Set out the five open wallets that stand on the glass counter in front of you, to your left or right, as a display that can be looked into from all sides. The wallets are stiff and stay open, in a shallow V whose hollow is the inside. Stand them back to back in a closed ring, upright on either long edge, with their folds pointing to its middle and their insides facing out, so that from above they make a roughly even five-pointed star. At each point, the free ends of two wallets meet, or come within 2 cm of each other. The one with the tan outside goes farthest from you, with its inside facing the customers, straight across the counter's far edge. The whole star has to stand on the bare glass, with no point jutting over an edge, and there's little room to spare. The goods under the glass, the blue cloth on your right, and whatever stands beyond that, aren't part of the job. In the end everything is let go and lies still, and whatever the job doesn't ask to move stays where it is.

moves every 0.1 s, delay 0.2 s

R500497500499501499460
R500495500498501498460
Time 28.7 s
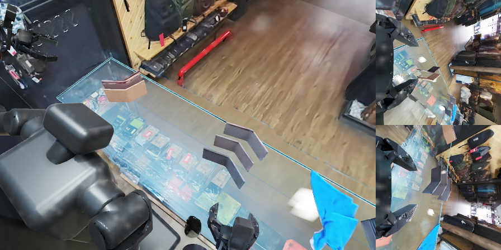C558 R542694292522556580596503471103e468705224 L361663449576560524531499405104e306672370

R501485506495492498460
R501478511493483500460e543463474
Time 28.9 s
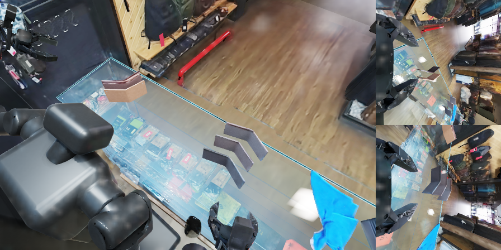C558 R541693292523557579596502471091e469705223 L361663449576560524531499405104e306672370

R503478528490475500460e561449476
R506483539488472500469
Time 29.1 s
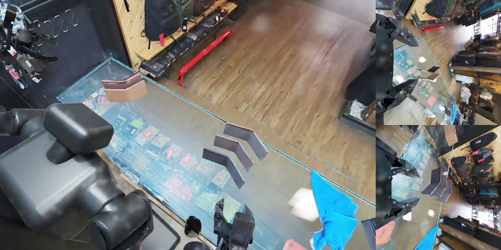C558 R541690295516559579598501479062e475700221 L361663449576560524531499405104e306672370

R504492554487469499482
R505498561488468498493
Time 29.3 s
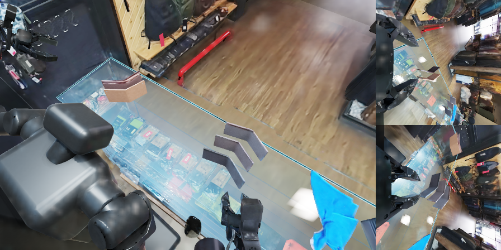C558 R541685301502565576600500498038e488690217 L361663449576560524531499405104e306672370

R504501559489470497500e562430523
R506501555489472496500e552416527
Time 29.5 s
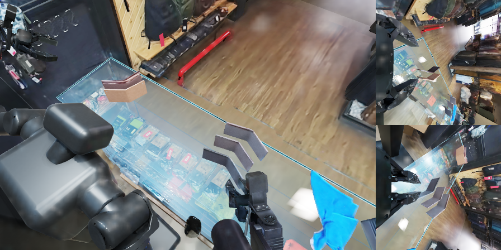C558 R542684312486571569598500521027e503678219 L361663449576560524531499405104e306672370

R506503545490477496500
R507505536492482496500
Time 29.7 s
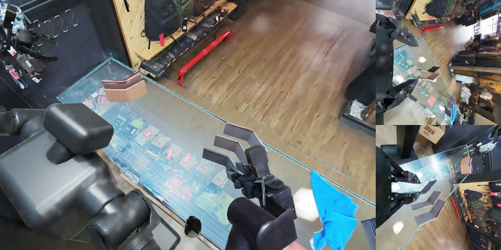C558 R542684325473576560591500542026e514664224 L361663449576560524531499405104e306672370

R507507533493483495500
R507511533492482495500
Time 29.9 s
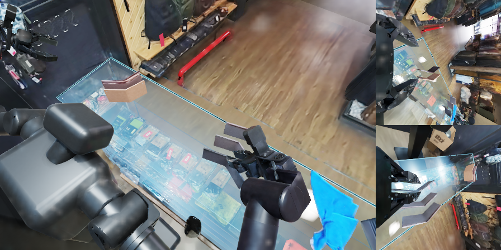C558 R542684334466579551582500557026e522646230 L361663449576560524531499405104e306672370

R507518538491478493500
R506522544491474492500
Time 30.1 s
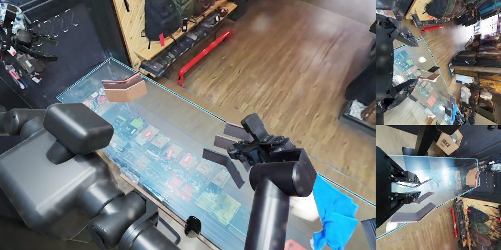C558 R543684342463582543574499567026e525631240 L361663449576560524531499405104e306672370

R503523537492476493500
R502522528494479493500
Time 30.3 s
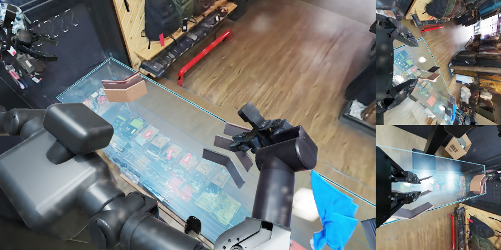C558 R544686350461586532561498579026e527622254 L361663449576560524531499405104e306672370

R502515513497487496500
R501507506499494498500
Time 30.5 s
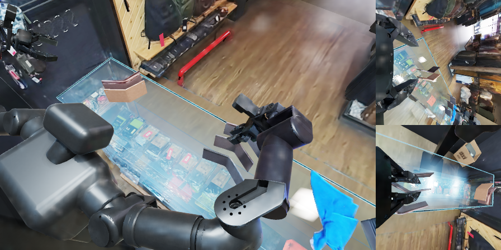C558 R545690357461590521547500588026e529620268 L361663449576560524531499405104e306672370

R502503501
hold
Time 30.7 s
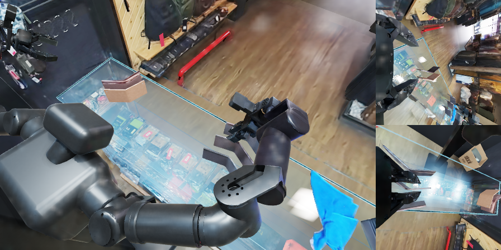C558 R545693359462591516540500592026e529621274 L361663449576560524531499405104e306672370

hold
hold
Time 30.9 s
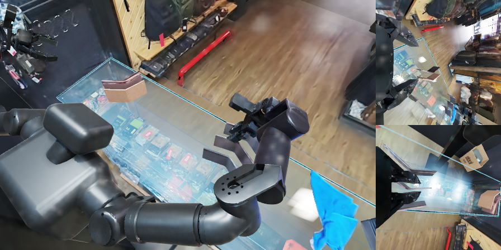C558 R545693359462591516539500592026e530621275 L361663449576560524531499405104e306672370

R501505502500498500500
R501511503500497500500
R501528502
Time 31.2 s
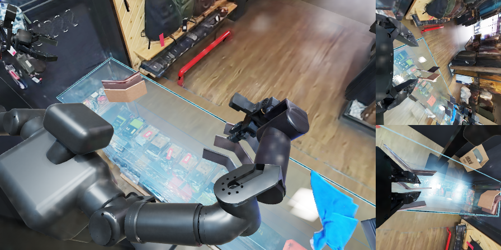C558 R545694359462591516538500592026e530621275 L361663449576560524531499405104e306672370

R501540501
R499534498
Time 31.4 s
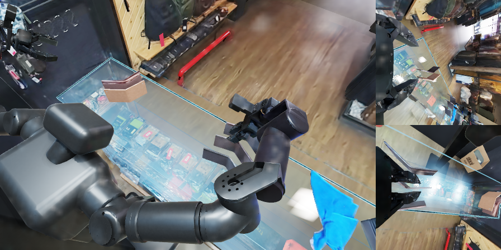C558 R545697360462591515536499593026e530623277 L361663449576560524531499405104e306672370

R499522498
R500510499499499500474
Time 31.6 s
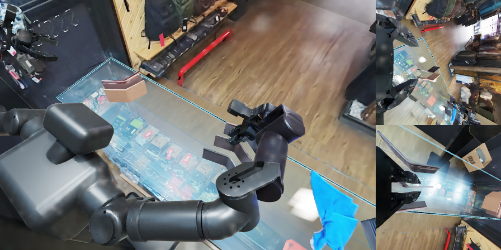C558 R545704360462591515536499593026e531625278 L361663449576560524531499405104e306672370

R500505499499499500474
R500501500500500500483
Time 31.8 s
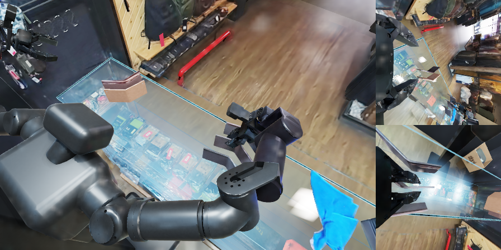C558 R545708360462591515536500593022e531627279 L361663449576560524531499405104e306672370

hold
hold
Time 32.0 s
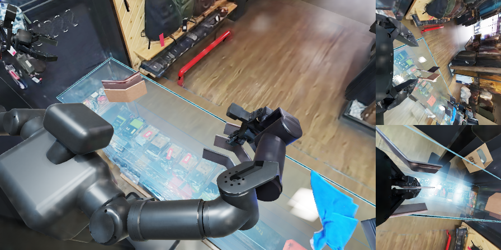C558 R545708360462591514535500594005e531627279 L361663449576560524531499405104e306672370

hold
R499494500
R499488501
R485481510
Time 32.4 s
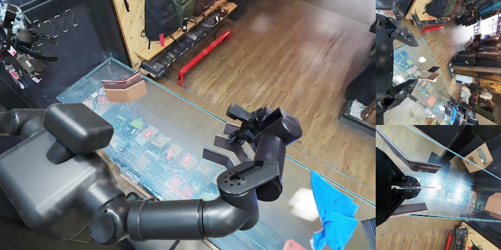C558 R545708360462591514536500593005e531627279 L361663449576560524531499405104e306672370

R470477519
R453483533
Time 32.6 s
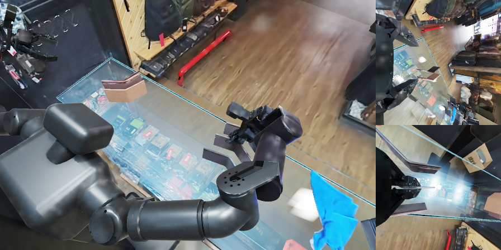C558 R544706361462591514536501593005e531626279 L361663449576560524531499405104e306672370

R446492541
R441498544
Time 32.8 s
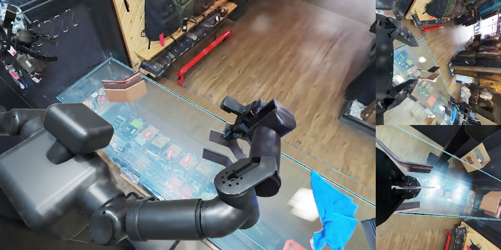C558 R537702365462591515537500593005e530622280 L361663449576560524531499405104e306672370

R442498544
R440499540499502500496
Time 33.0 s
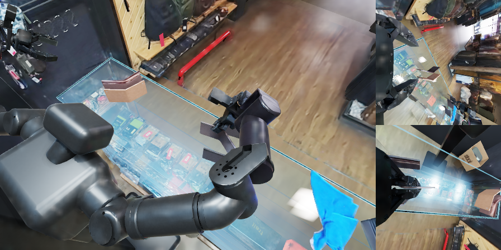C558 R526701374462591515537500593005e528619285 L361663449576560524531499405104e306672370

R439500534499506500496e488493526
R436499525500510500496e489491519
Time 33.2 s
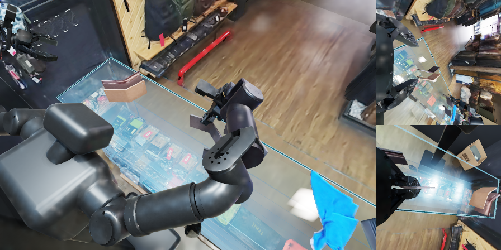C558 R515701383462591516538500592005e525617292 L361663449576560524531499405104e306672370

R431498519501513501496
R430498509500513500496
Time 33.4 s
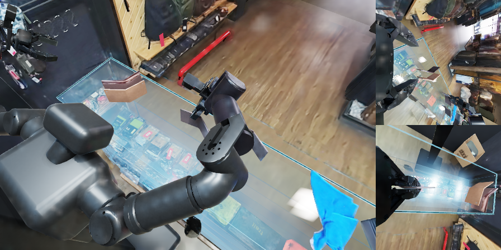C558 R503701390463591518545500589005e522615297 L361663449576560524531499405104e306672370

R429498503499513499496
R427498497499513499496
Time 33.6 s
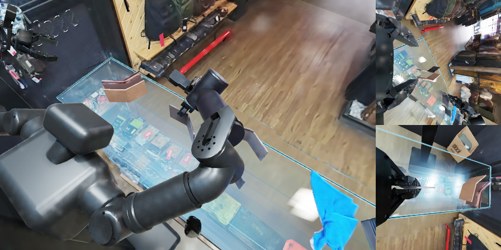C558 R489701393465591523555501584005e520613300 L361663449576560524531499405104e306672370

R426498495500512499496
R430503497500512499496e483500527
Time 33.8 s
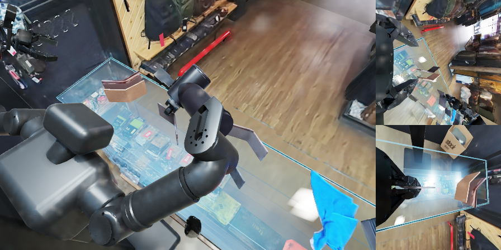C558 R475701394468591526564501576005e516610303 L361663449576560524531499405104e306672370

R434509501500512499496e481506532
R453510501500507501496
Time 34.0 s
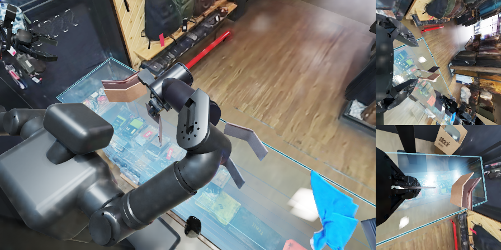C558 R460701393472591529572500569005e512608308 L361663449576560524531499405104e306672370

R473508501500503501496
R490508501
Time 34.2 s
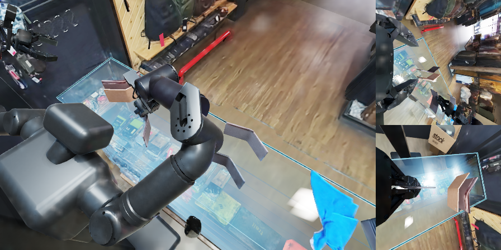C558 R448703393475591532578500563005e509609314 L361663449576560524531499405104e306672370

R496510500
R500510499
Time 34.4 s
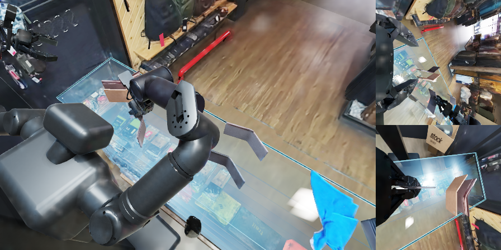C558 R444705394475591533579500561005e507610316 L361663449576560524531499405104e306672370

R500509499e505512504
R499506499499500500522e505511504
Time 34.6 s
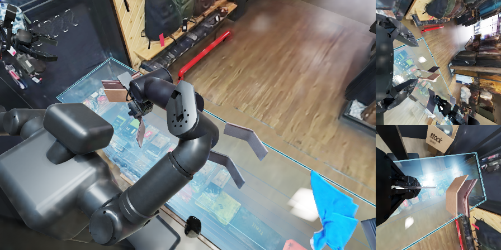C558 R444706394475591533579500561005e507611317 L361663449576560524531499405104e306672370

R498502500500500501522
R499500501500500501517
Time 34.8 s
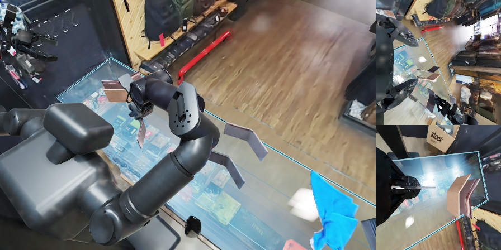C558 R444708393475591532579500561006e508613318 L361663449576560524531499405104e306672370

R499499501500500500507
R500499501
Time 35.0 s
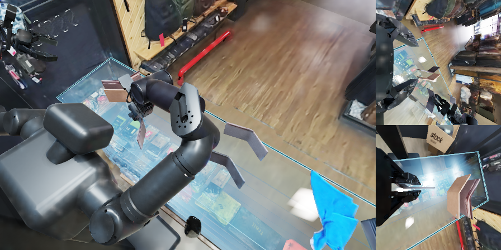C558 R444709393475591532579500561021e509614318 L361663449576560524531499405104e306672370

hold
hold
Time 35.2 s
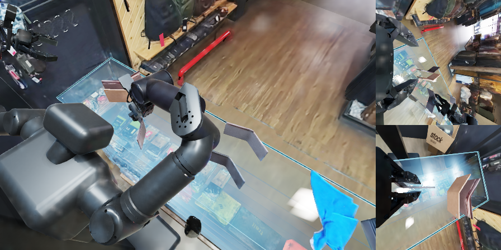C558 R444709393475591532579500561025e509614318 L361663449576560524531499405104e306672370

hold
R499491500
R499483500
R500465501
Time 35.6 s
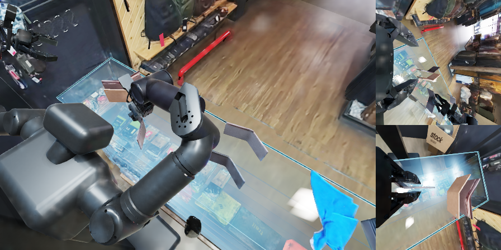C558 R444708393475591532579500561025e508614318 L361663449576560524531499405104e306672370

R502453501
R518459495500501499500
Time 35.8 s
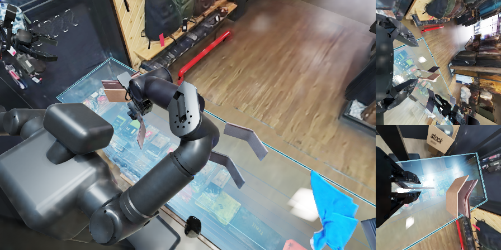C558 R444704393475592531579501561025e508611317 L361663449576560524531499405104e306672370

R532473485499502498500
R547488475497504497500
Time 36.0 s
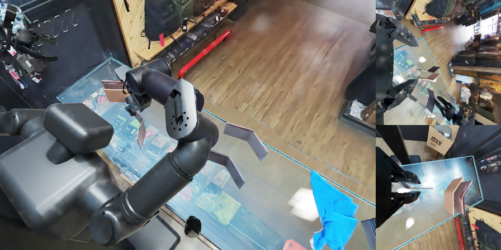C558 R445695392475592531579501561025e507607314 L361663449576560524531499405104e306672370

R554496468495504496500
R558500465495504496500
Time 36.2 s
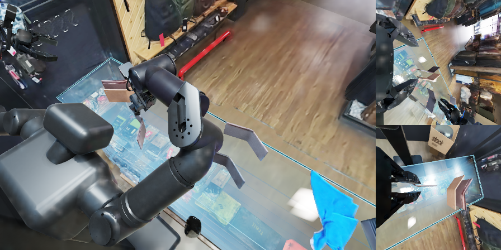C558 R452691388477593530580500560025e509605308 L361663449576560524531499405104e306672370

R557499465495504497500
R558500465495504497500
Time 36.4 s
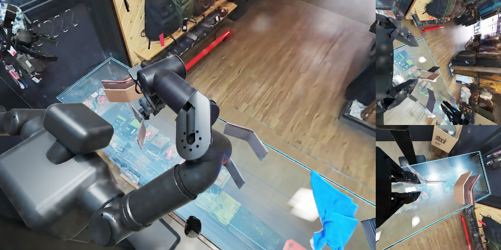C558 R464691381481594527581500558025e514605301 L361663449576560524531499405104e306672370

R558500465495504497500
R556500464494504497500
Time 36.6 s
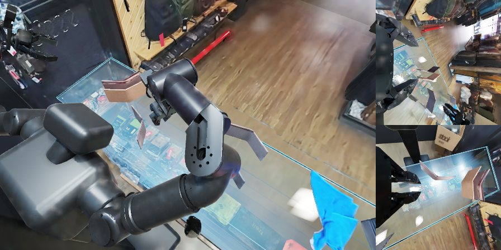C558 R476690374484596524583500556025e518606293 L361663449576560524531499405104e306672370

R556500465494505497500
R556500465495504497500
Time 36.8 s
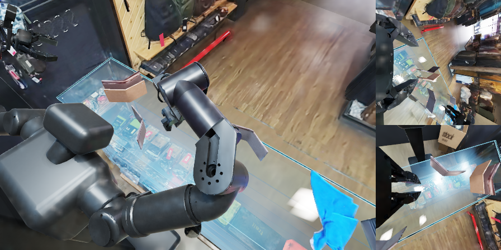C558 R488690367487597520584500554025e521608286 L361663449576560524531499405104e306672370

R555501464495504498500e504502463
R554501464494504498500e499498464
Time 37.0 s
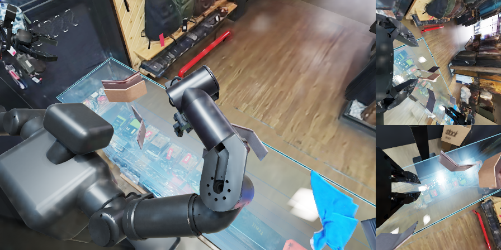C558 R500690360490598516585500552025e524610280 L361663449576560524531499405104e306672370

R558500463494505496500
R557501463495505497500
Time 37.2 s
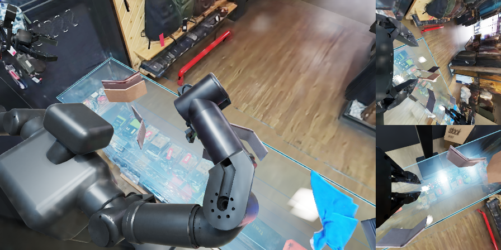C558 R511690353492599513586501550025e525611272 L361663449576560524531499405104e306672370

R555502463494504498500
R553506463494504498500
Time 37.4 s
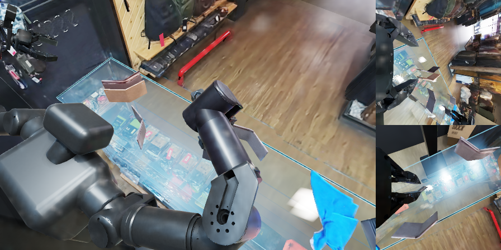C558 R524690346496600509588500548025e525611266 L361663449576560524531499405104e306672370

R552509465495504498500
R536509475496504499500
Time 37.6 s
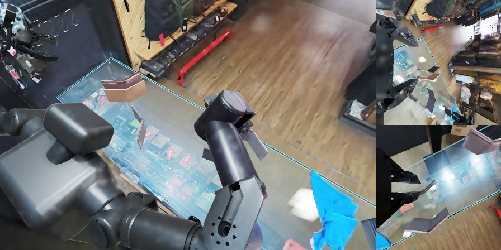C558 R535691339498600505589500546025e525612260 L361663449576560524531499405104e306672370

R520507485498503500500
R508503494
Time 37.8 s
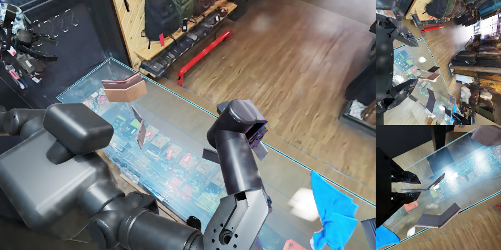C558 R545692332499600502590500544025e525614257 L361663449576560524531499405104e306672370

R502502497
hold
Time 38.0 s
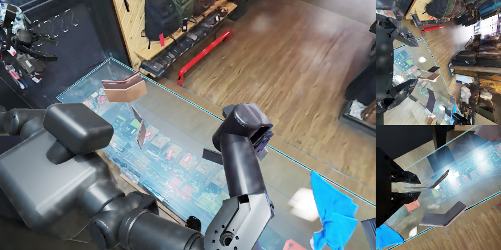C558 R548693330500600501590500543025e525614256 L361663449576560524531499405104e306672370

hold
R500507500
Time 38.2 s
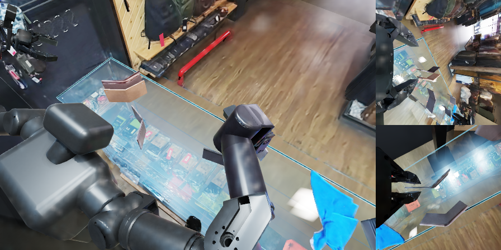C558 R548693330500600501591500542025e525614255 L361663449576560524531499405104e306672370

R499513500
R498528499
R499540499
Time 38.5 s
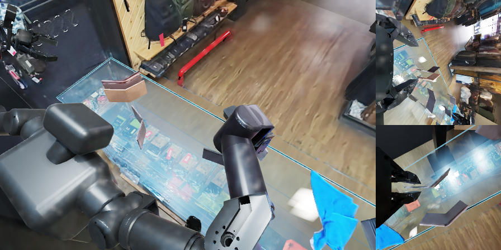C558 R548695330500600501591500542025e525615256 L361663449576560524531499405104e306672370

R497534498
R497521499
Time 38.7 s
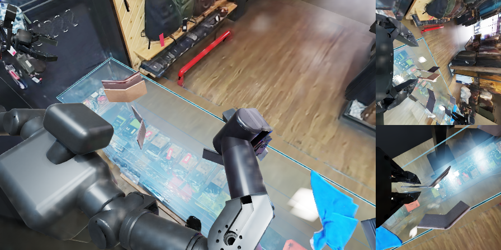C558 R549701330501600501591499542025e526617256 L361663449576560524531499405104e306672370

R499509500499500500474
R499504500499500500474
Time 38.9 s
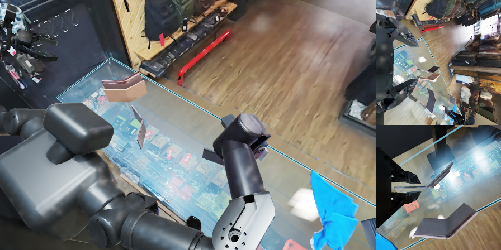C558 R548707330500600500591500542025e527620257 L361663449576560524531499405104e306672370

R499501501500500500483
hold
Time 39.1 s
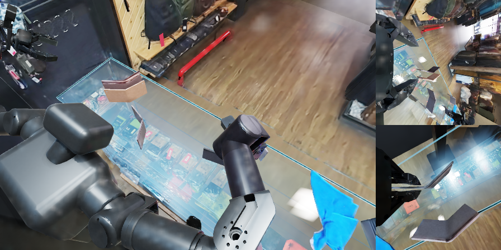C558 R548709330500600500591500542011e528620257 L361663449576560524531499405104e306672370

hold
hold
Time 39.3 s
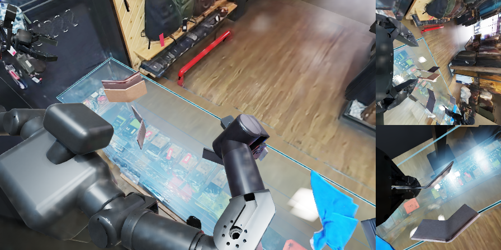C558 R548709330500600500591500542005e528620257 L361663449576560524531499405104e306672370

R499494500
R498488500
R483481508500494500496
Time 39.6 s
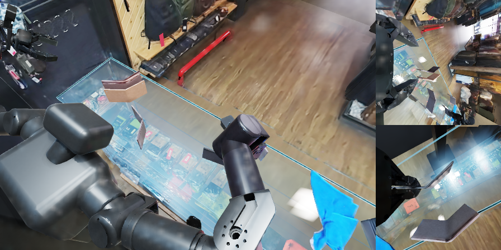C558 R548708330500600500591500542005e528620257 L361663449576560524531499405104e306672370

R468479514500489499496
R451486522500483499496
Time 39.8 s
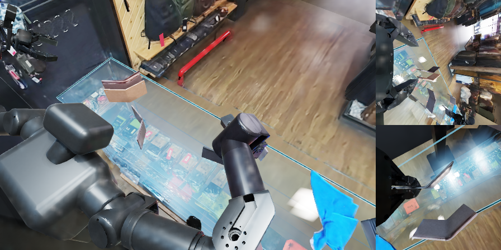C558 R546706330499600500590501543005e527619257 L361663449576560524531499405104e306672370

R442494526500480499496
R436499527500479500496
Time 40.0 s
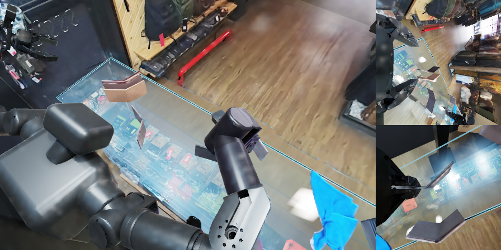C558 R538702333499600500586501551005e526616259 L361663449576560524531499405104e306672370

R437499526500480500496
R437500526500479500496
